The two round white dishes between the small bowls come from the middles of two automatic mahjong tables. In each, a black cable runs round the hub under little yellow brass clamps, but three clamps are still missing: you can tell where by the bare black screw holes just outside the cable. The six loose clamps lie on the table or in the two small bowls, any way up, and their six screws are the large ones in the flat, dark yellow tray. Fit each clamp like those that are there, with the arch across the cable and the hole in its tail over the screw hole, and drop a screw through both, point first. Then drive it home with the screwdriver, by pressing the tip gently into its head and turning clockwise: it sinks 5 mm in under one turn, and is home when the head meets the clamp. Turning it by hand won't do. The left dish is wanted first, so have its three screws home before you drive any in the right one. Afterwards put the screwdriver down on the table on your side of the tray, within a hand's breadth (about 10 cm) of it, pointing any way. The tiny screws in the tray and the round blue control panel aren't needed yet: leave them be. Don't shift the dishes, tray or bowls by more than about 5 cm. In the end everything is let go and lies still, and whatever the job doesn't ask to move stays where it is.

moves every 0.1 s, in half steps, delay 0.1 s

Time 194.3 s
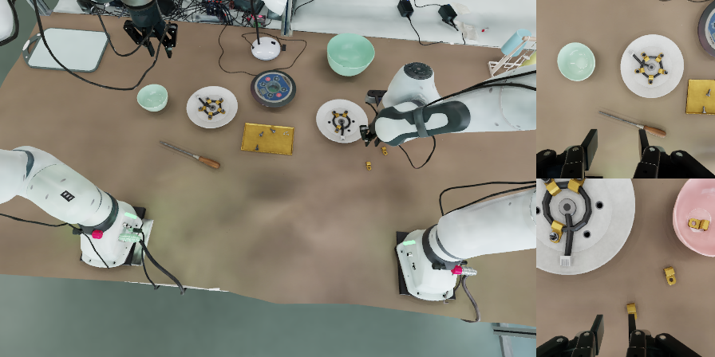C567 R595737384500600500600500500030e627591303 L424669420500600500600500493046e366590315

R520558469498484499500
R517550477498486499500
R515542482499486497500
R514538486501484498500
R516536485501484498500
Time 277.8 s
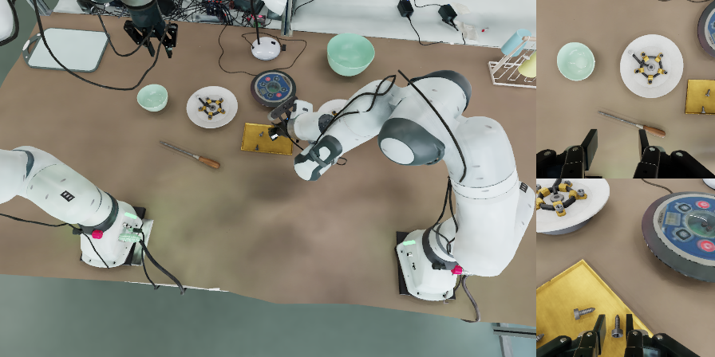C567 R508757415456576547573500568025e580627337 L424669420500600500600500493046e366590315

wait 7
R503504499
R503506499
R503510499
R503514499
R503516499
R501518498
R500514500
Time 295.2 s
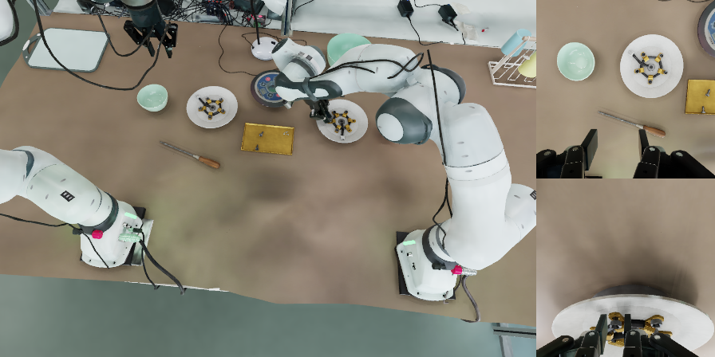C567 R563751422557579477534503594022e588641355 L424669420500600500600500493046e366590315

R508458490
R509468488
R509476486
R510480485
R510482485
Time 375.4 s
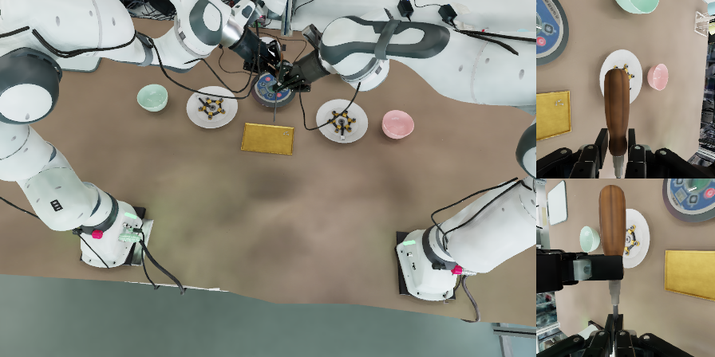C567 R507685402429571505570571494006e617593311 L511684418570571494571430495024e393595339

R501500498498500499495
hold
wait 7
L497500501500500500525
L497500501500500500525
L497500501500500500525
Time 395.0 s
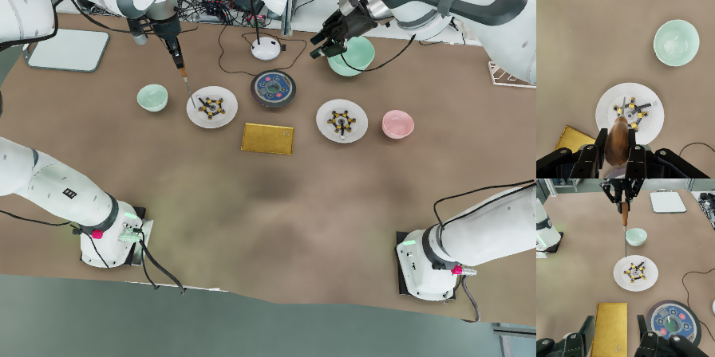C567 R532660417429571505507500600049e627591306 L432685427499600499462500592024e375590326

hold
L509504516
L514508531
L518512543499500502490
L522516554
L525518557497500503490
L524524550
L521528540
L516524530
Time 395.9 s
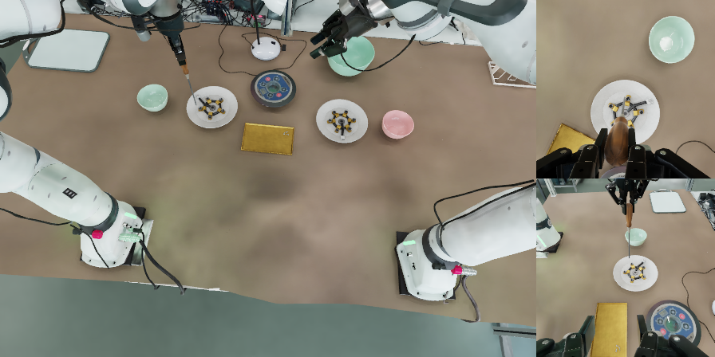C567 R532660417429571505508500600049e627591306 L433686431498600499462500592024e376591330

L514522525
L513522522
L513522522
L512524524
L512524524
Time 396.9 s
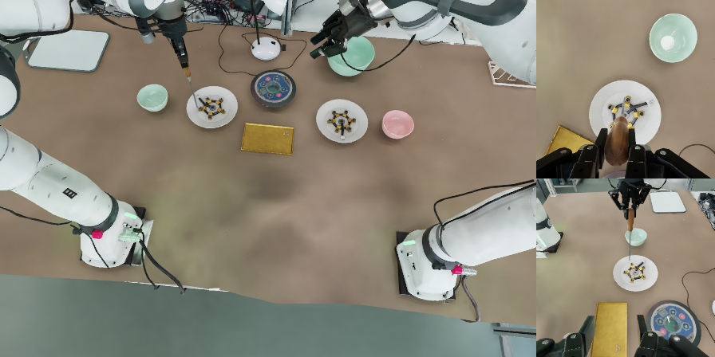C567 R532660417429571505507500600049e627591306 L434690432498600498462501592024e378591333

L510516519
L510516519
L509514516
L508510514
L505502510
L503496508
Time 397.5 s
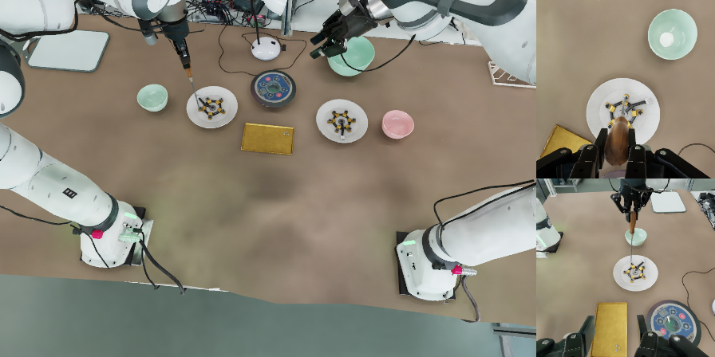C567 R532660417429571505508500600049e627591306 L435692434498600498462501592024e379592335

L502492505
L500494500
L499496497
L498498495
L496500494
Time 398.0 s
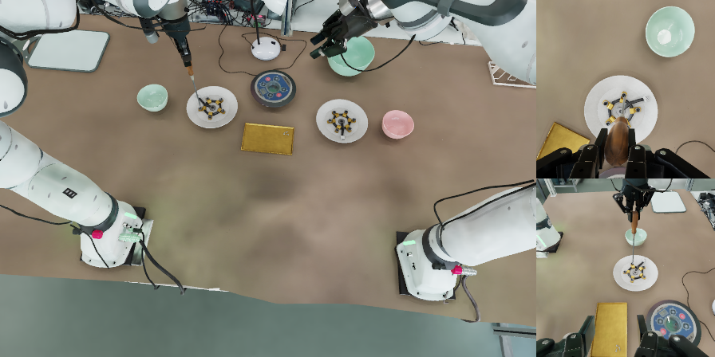C567 R532660417429571505508500600049e627591306 L435692435498600499462501592024e380592335

L496500494
L496500494
L498500495
L498500495
L500498496
L499498497
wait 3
L497502501
L497504503
L497504503
L499504502
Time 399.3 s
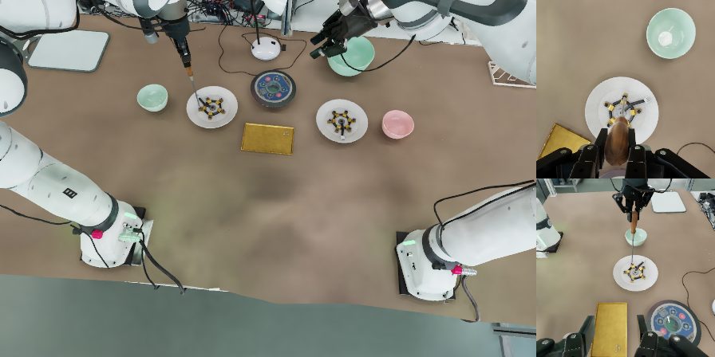C567 R532660417429571505508500600049e627591306 L435692435498600498462501592024e380592335

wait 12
L501502503
L501504503
L501504503
L499504502
hold
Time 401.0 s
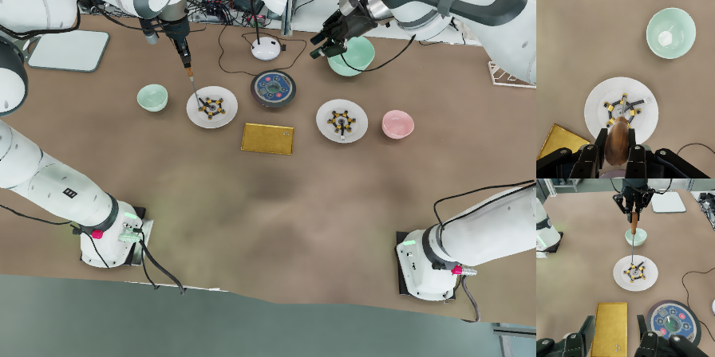C567 R532660417429571505508500600049e627591306 L435693435498600498461501592024e380592336

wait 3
L500502500
L499506497
L499504497
L498504499
L500500500
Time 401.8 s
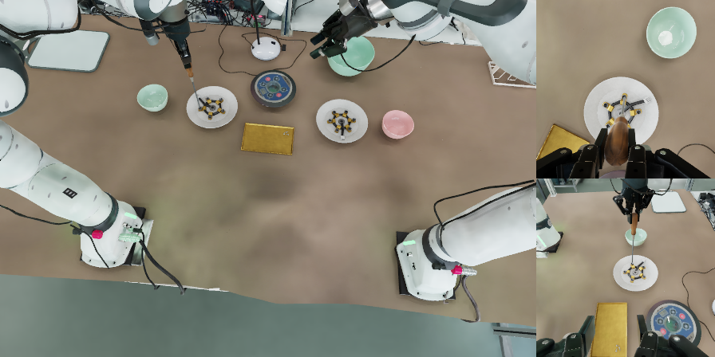C567 R532660417429571505508500600049e627591306 L435694435498600498461501592024e380592336

hold
hold
L500502500
L500504500
L500504500
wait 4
L500504500
L500506500
L500506500
L500504500
L500504500
L500504500
L500504500
L500504500
L500504500
L500504500
L500504500
L500504500
L500504500
L500504500
L500504500
L500504500500548500490
L500504500500594500490
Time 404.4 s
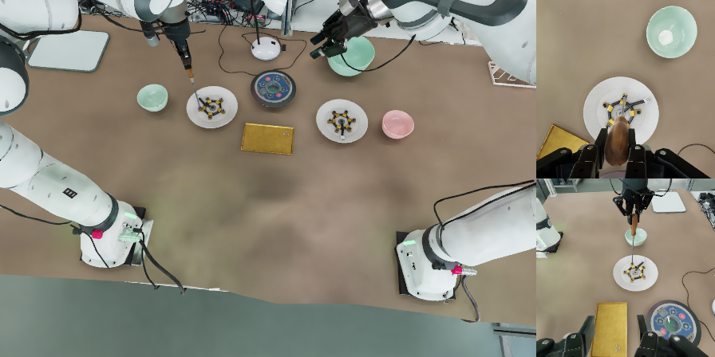C567 R532660417429571505508500600049e627591306 L435694435498600498464501593024e380592336

L500504500501630498490
L501504498501638498490
L501504498503604499490
L501504496503608499490
L501504496503620499490
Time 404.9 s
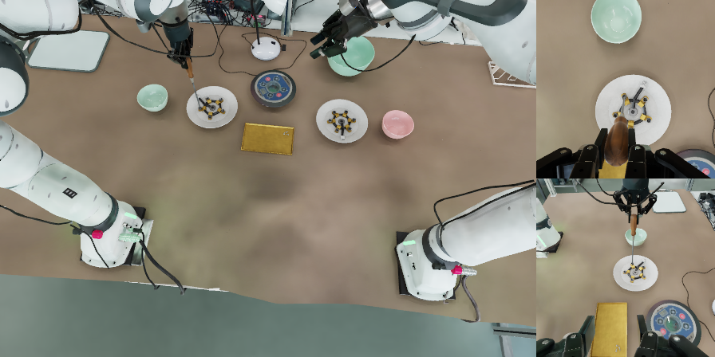C567 R532660417429571505508500600049e627591306 L435695436498600499536501593024e380592336

L500504494503632499490
L501504492503602499490
L499504491503606499490
L500504489500616500490
L498504489500592500490
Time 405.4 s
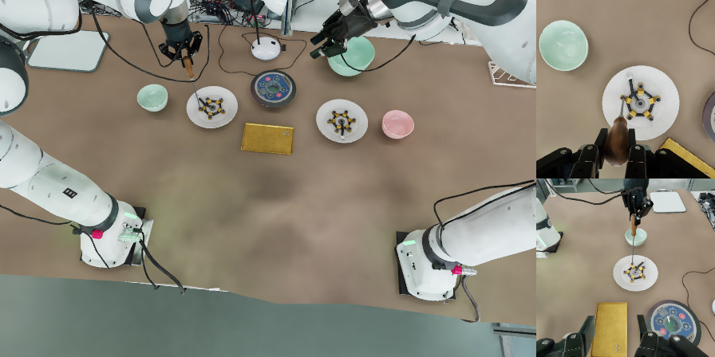C567 R532660417429571505508500600049e627591306 L435695436499600500590501543024e380592336

L499504487500602500490
L498504484500612500490
L498504484500592500490
L496504481498602499490
L495504479497612501490
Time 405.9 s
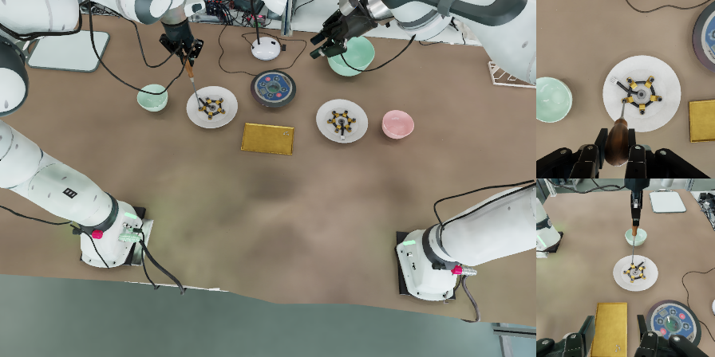C567 R532660417429571505508500600049e627591306 L436695437500600502597500476024e380592336

L493504478497592501490
L491504479497602501490
L488504480497612501490
L486504480496590500490
L484504481496600500490
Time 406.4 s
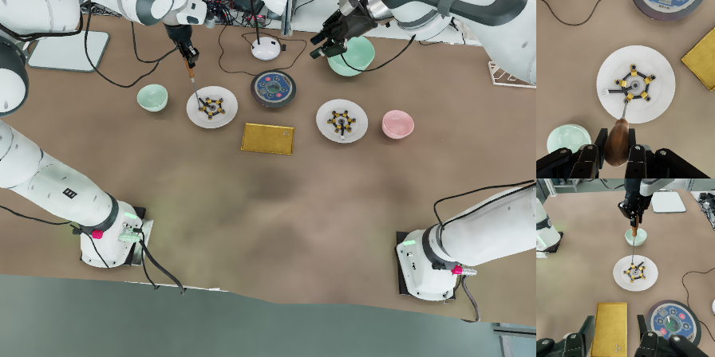C567 R532660417429571505508500600049e627591306 L437695437500600502558501419025e380592336

L483504483497616501490
L483504483497630501490
L483504483497600501490
L482504485497606501490
L484504485497614501490
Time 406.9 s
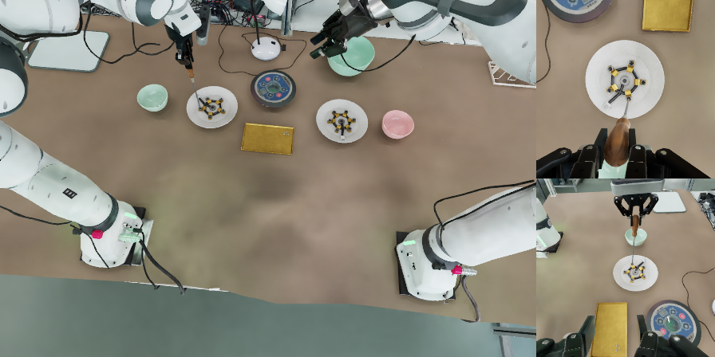C567 R532660417429571505508500600049e627591306 L437696436500600501489501401025e380592336

L485504488497592501490
L487504489497602501490
L490504488497612501490
L492504486497590501490
L494504487498600499490
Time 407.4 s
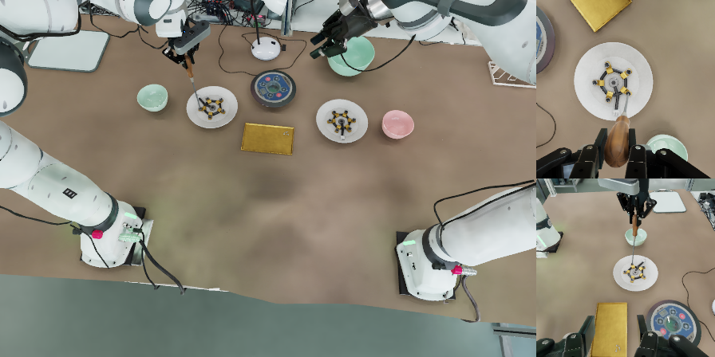C567 R532660417429571505508500600049e627591306 L436696437500600501428500431025e379592335

L497504486498612499490
L498502484498590499490
L498504484497602501490
L500504483497618501490
L500504483496592500490
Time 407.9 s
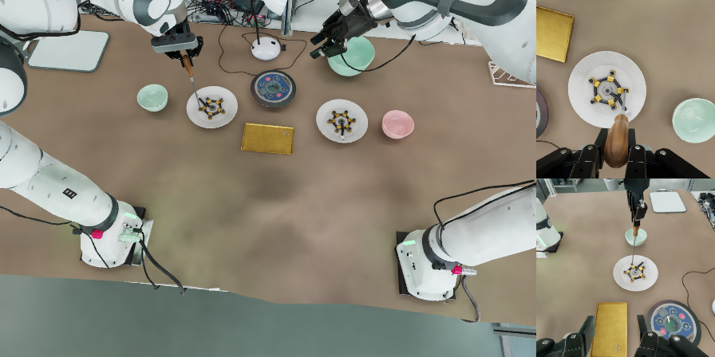C567 R532660417429571505508500600049e627591306 L435696437500600501400500491024e379592336

L498504484496554500490
L497502486496522500490
L495502485496508500490
L495502485
L495502485
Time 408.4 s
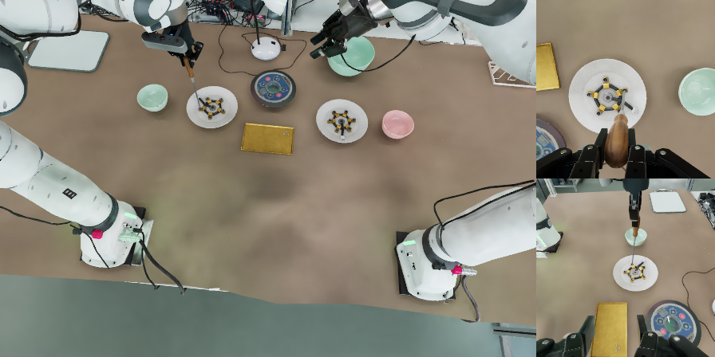C567 R532660417429571505508500600049e627591306 L436696437500600502402500522024e379592335

L495502485
L495502485
L495502485
L495502485
L495502485
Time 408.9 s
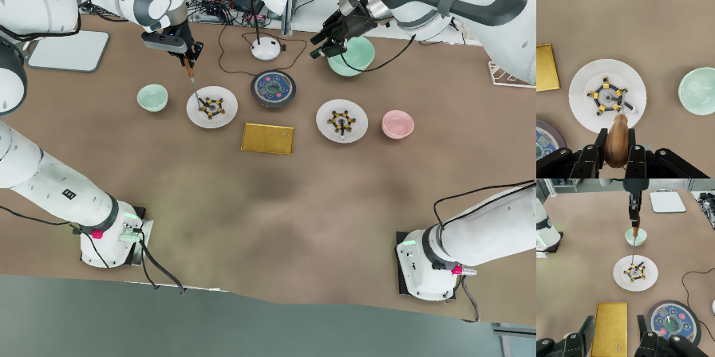C567 R532660417429571505508500600049e627591306 L435696437500600502403500523024e379592335

L495502485
L495502485
L497490486
L497478486
L497454486
L497430486
L527428497
L556432511503500499490
L567442515
L581454523505498498490
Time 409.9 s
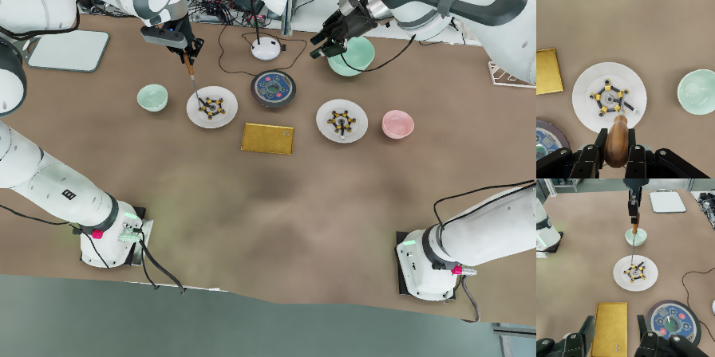C567 R532660417429571505507500600049e627591306 L437691436499600500403499524024e380592336

L586464527505494498490
L584468532503492499490
L566470529503492499490
L558470528503492499490
L550468526503492499490
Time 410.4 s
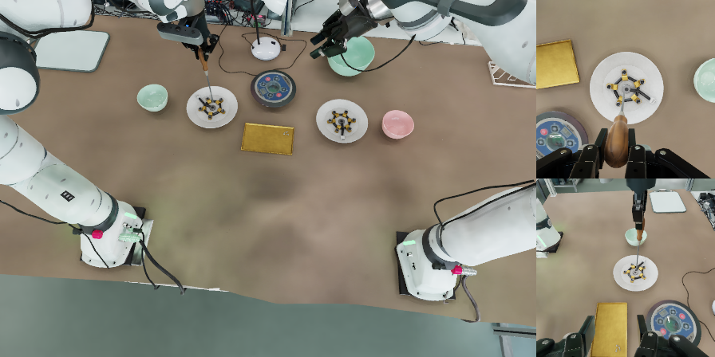C567 R532660417429571505507500600049e627591306 L449690438501600502403500525024e384593339

L547464522504492501490
L544462519504494501490
L541464516504494501490
L537464516504494501490
L532466517504492501490
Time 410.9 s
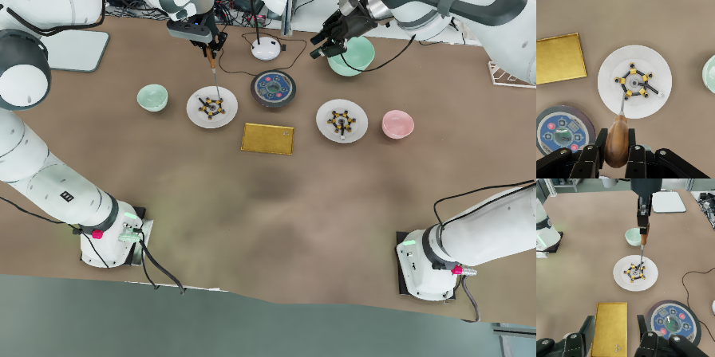C567 R532660417429571505507500600049e627591306 L455689440501600503403500525024e387595343

L532466517504492501490
L530466516504492501490
L527466514502446501490
L520468514502400501490
L517468513501372503490
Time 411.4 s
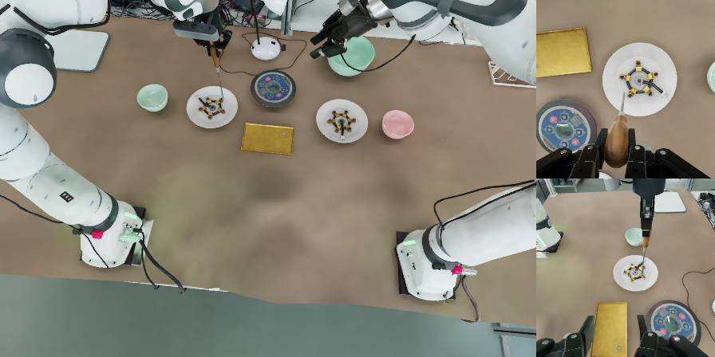C567 R532660417429571505507500600049e627591306 L458689441501600503401500513024e388596344

L515468512503398503490
L513468511504390501490
L510468512504374501490
L508466514504360501490
L508466514504392501490
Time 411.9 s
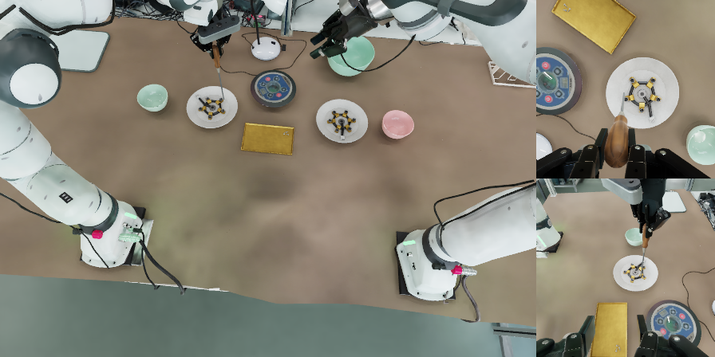C567 R532660417429571505507500600049e627591306 L459689441497600502418499442024e390596345

L510466514503388503490
L508468514501374503490
L510468514501356503490
L511468515502348501490
L515468512502344501490
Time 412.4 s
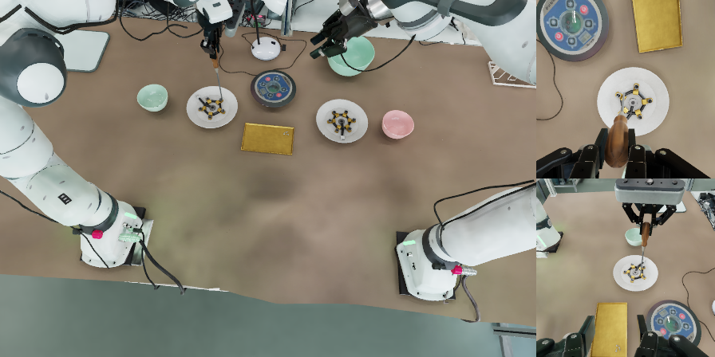C567 R532660417429571505507500600049e627591306 L458689441494600499485498401024e391597346

L515468510503342499490
L519468507501342496490
L519468505501340496490
L519468505500340496490
L518468505500340496490
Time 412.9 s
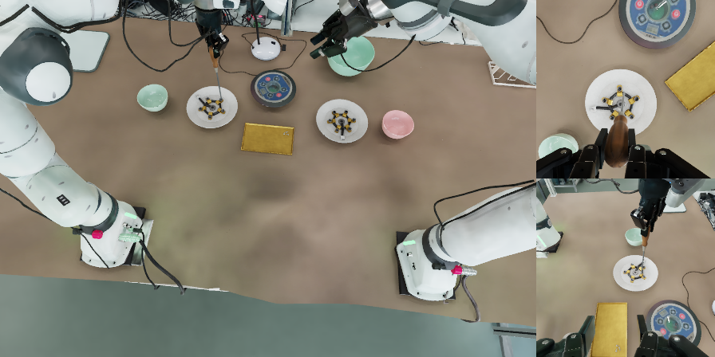C567 R532660417429571505507500600049e627591306 L458689442495600497576501435024e392598348

L519466505500342496490
L519466505501342496490
L519468505501342496490
L521468506502342494490
L521468506502340494490
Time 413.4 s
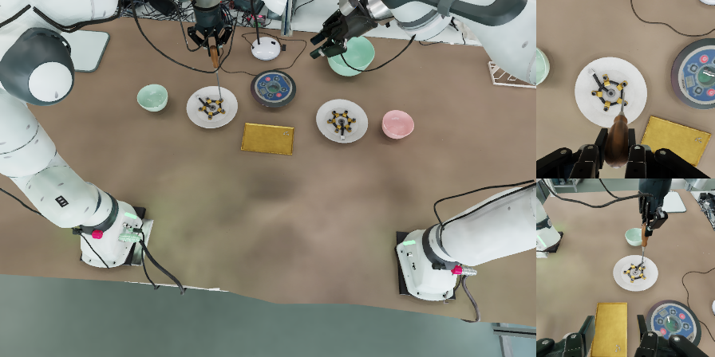C567 R532660417429571505507500600049e627591306 L458689442499600495596503529024e393598348

L519468505505340493490
L518470503505346493490
L517470500505386493490
L515468495503384493490
L513466494505372491490
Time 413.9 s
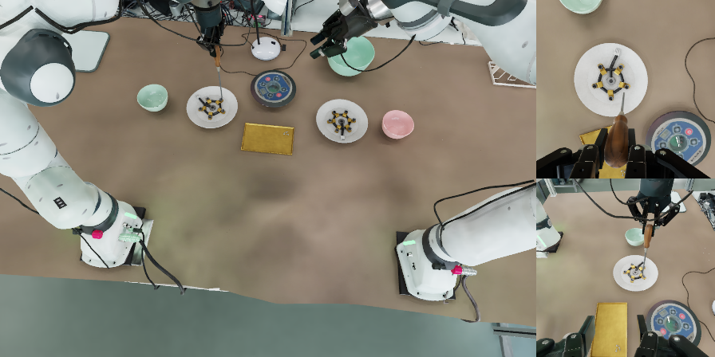C567 R532660417429571505507500600049e627591306 L459689443500600498536502593024e393598347

L510464495505360491490
L509464493505392491490
L507462492505434493490
L507462494505466493490
L506462496505482493490
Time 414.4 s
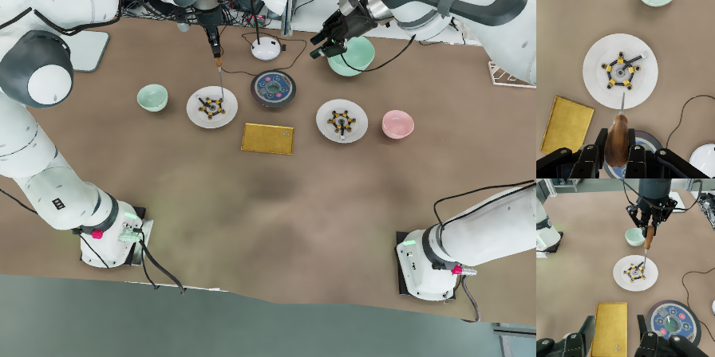C567 R532660417429571505507500600049e627591306 L460690443501600500474501596024e393598346

L506462496505488493490
L506464496505490493490
L507462494505490493490
L507466494502494494490
L505476493
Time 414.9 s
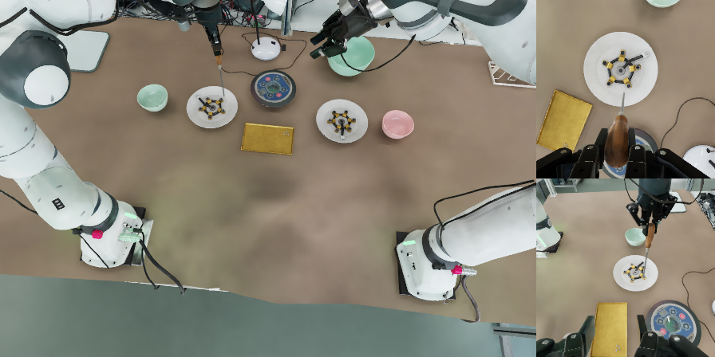C567 R532660417429571505507500600049e627591306 L460687444503600501468500595024e392597345

L502490494
L501502496
L501508498
L503506499
L504504501
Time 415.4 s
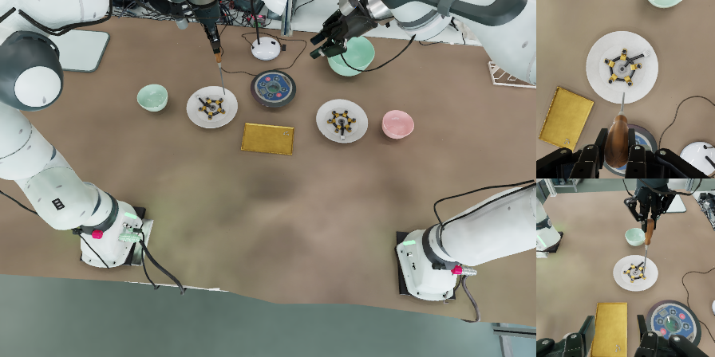C567 R532660417429571505507500600049e627591306 L460685442504600502467500594024e390596343

L505502504
L505502504
L503502503
L503502503
L503502503
L503502503
L494506510
L485512516499500502490
L474514522
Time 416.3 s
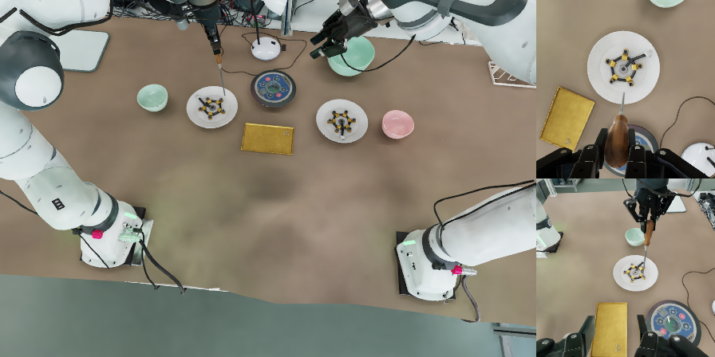C567 R532660417429571505507500600049e627591306 L460685442504600501467500594024e390596344

L468516526499500504490
L472512523
L480514518
L488514515
L491510512
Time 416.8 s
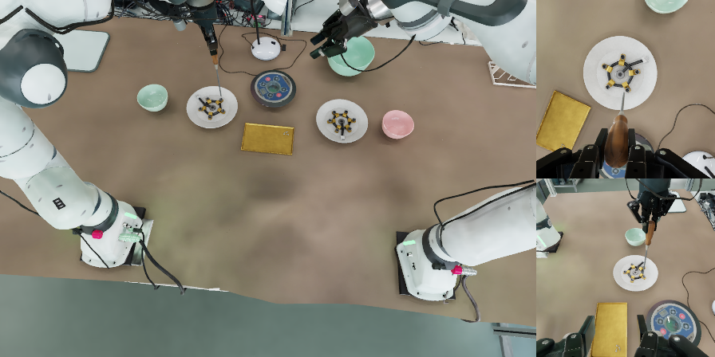C567 R532660417429571505507500600049e627591306 L457688444503600500465501594024e391597345

L493512512
L493514512
L493514512
L493516512503504499490
L493514512504504500490
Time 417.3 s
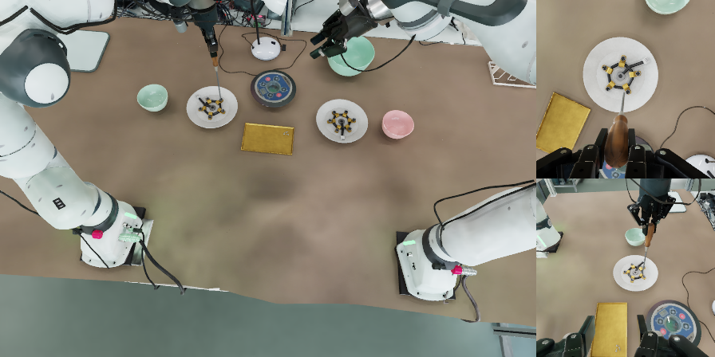C567 R532660417429571505507500600049e627591306 L456690444502600499465501594024e392597346

L494514510505504498490
L492510510503504497490
L491508507503504499490
L491504507
L493504508
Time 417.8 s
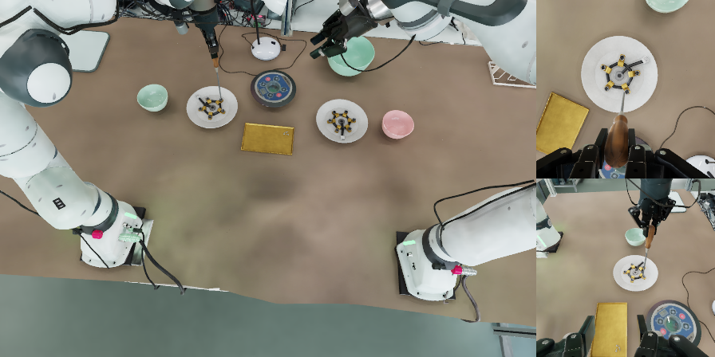C567 R532660417429571505507500600049e627591306 L457692445502600500465501594024e392597346

L493504508
L493504508
L493504508
L493504506
L495502502
hold
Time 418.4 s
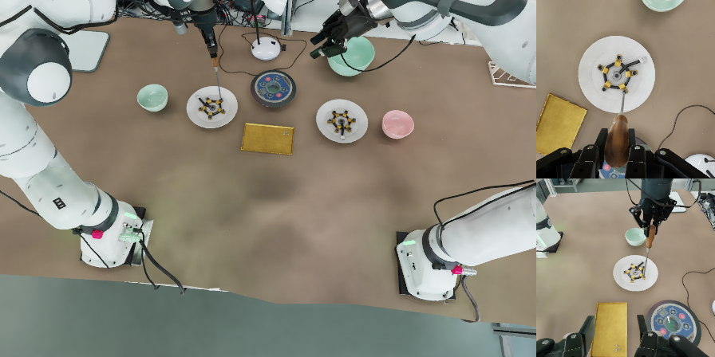C567 R532660417429571505507500600049e627591306 L456692446502600500467500594024e392597346

hold
hold
hold
hold
hold
hold
hold
hold
hold
L501500498
L501502498
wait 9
L500502500
L500504500
L500504500
hold
hold
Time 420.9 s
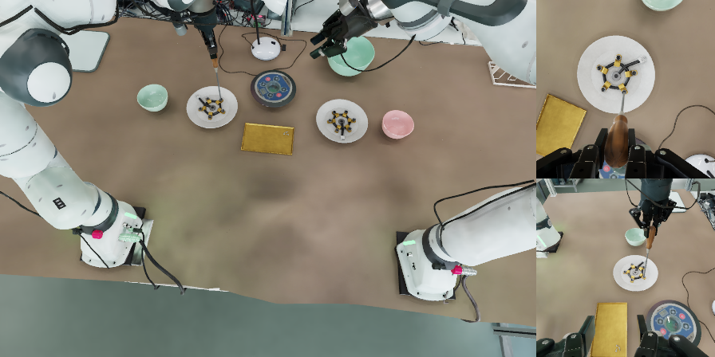C567 R532660417429571505507500600049e627591306 L456693446502600501467500594024e392597346

hold
hold
L500504500
L500506500
L500506500
L500504500
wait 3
L502504501
L502506501
L502506501
L502506501
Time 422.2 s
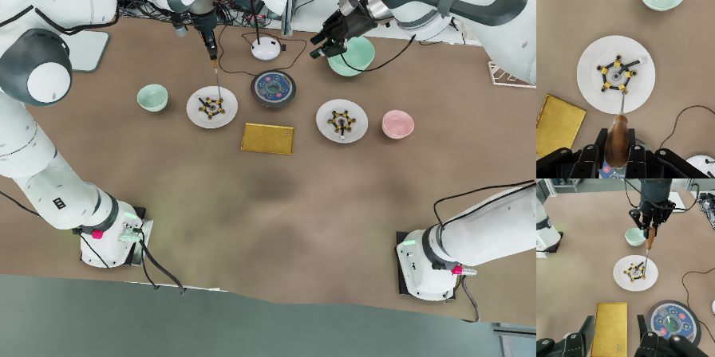C567 R532660417429571505507500600049e627591306 L456694446502600501467500594024e392597346

L502504501
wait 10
L500504500500544500490
L500504500500588500490
L499504502500622500490
L497504503499636502490
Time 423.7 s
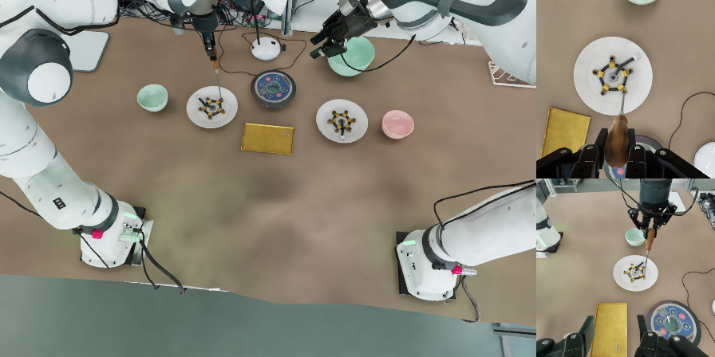C567 R532660417429571505507500600049e627591306 L456695445503600501492499600024e392598347

L497504503499642502490
L496504505499644504490
L495504507499646504490
L495504509500646504490
L496504511500646504490
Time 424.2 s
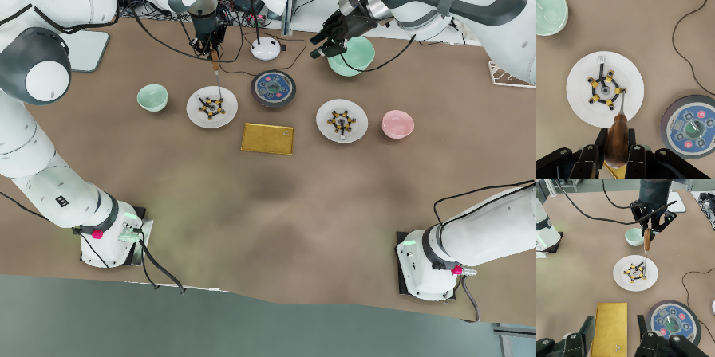C567 R532660417429571505507500600049e627591306 L456695444503600499575499566024e391598347

L498504512503646503490
L499504513503646503490
L501504513503646503490
L502504511503646503490
L502504511501648503490
